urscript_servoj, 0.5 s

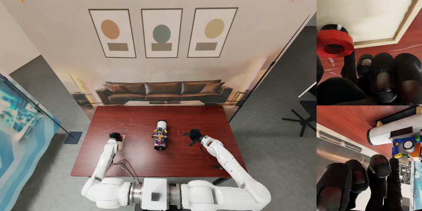R joints -93 -8 72 -110 -29 -18 -10, 411 -247 247, -13 41 -90, -94 -34 -2, 73, tips -77 -108 163, -52 -199 171, -30 -151 102, -14 -149 95, -2 -130 70. L joints 87 -48 -74 -78 56 13 -11, 507 415 25, 20 -29 -93, 84 54 1, 50, tips -39 125 204, -19 178 196, -1 133 118, 2 131 100, 14 126 83. Camera -71 -30 1282, 63 4 -77, 4 -100 -2
servoj([-1.6185, -0.1339, 1.2531, -1.9217, -0.5036, -0.3141, -0.1723]) # right
rq_move(60) # right
set_thumb([-0.077, -0.108, 0.163]) # right
set_index([-0.052, -0.199, 0.171]) # right
set_middle([-0.030, -0.151, 0.102]) # right
set_ring([-0.014, -0.149, 0.095]) # right
set_little([-0.002, -0.130, 0.070]) # right
servoj([1.5132, -0.8304, -1.2967, -1.3584, 0.9723, 0.2245, -0.1958]) # left
rq_move(118) # left
set_thumb([-0.039, 0.125, 0.204]) # left
set_index([-0.019, 0.178, 0.196]) # left
set_middle([-0.001, 0.133, 0.118]) # left
set_ring([0.002, 0.131, 0.100]) # left
set_little([0.014, 0.126, 0.083]) # left

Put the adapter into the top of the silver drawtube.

rq_move(56) # right
set_thumb([-0.077, -0.109, 0.163]) # right
set_index([-0.051, -0.199, 0.171]) # right
set_little([-0.003, -0.130, 0.070]) # right
servoj([1.5493, -0.6896, -1.3745, -1.6488, 0.9091, 0.2438, -0.4094]) # left
rq_move(137) # left
